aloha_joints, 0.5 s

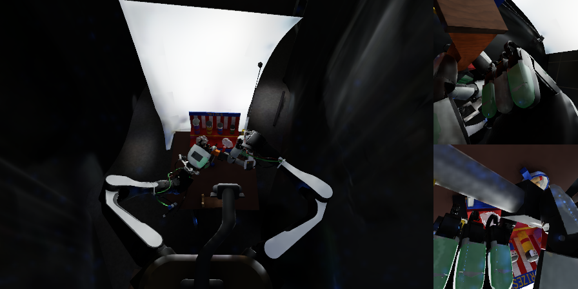R joints 7 -65 64 -24 -68 13, 430 -94 165, -1 89 -46, -76 30 58, 29, tips 46 99 68, 47 45 73, 21 76 6, 35 74 -11, 48 72 -25. L joints 42 -74 58 -5 -75 88, 458 -11 174, 32 -82 -47, 48 -28 83, 20, tips 31 -93 72, 31 -46 74, 20 -73 13, 36 -71 1, 49 -73 -16. Camera -101 -20 1123, 54 0 -84, 0 -100 1
[0.725, -1.290, 1.008, -0.093, -1.301, 1.537, 0.21, 0.031, -0.093, 0.072, 0.031, -0.046, 0.074, 0.020, -0.073, 0.013, 0.036, -0.071, 0.001, 0.049, -0.073, -0.016, 0.123, -1.136, 1.116, -0.423, -1.185, 0.229, 0.30, 0.046, 0.099, 0.068, 0.047, 0.045, 0.073, 0.021, 0.076, 0.006, 0.035, 0.074, -0.011, 0.048, 0.072, -0.025]

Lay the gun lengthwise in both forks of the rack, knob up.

[0.724, -1.290, 1.008, -0.093, -1.303, 1.538, 0.53, 0.030, -0.103, 0.074, 0.031, -0.037, 0.077, 0.020, -0.073, 0.013, 0.036, -0.071, 0.001, 0.049, -0.073, -0.016, 0.122, -1.135, 1.116, -0.423, -1.184, 0.228, 0.00, 0.046, 0.099, 0.068, 0.047, 0.045, 0.073, 0.021, 0.076, 0.006, 0.035, 0.074, -0.011, 0.048, 0.072, -0.025]
